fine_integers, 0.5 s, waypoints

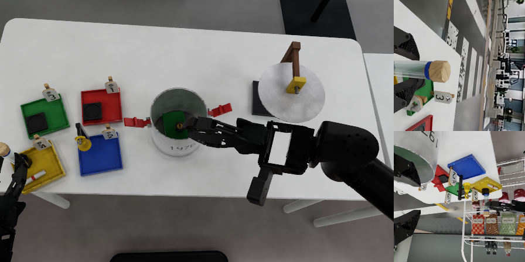R 446 -28 245, 29 87 -40, 12 38 92, 39. L 418 434 104, 97 13 -22, 14 -99 2, 28. Camera 168 21 962, 36 -9 -93, -2 -100 8
44638,-2833,24463,3849,24603,16102,3865,41800,43419,10370,-23880,-1833,-19184,2771

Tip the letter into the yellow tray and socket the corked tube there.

44630,-2851,24428,3811,24614,16086,3790,42192,43296,9268,-24011,-1901,-19109,0
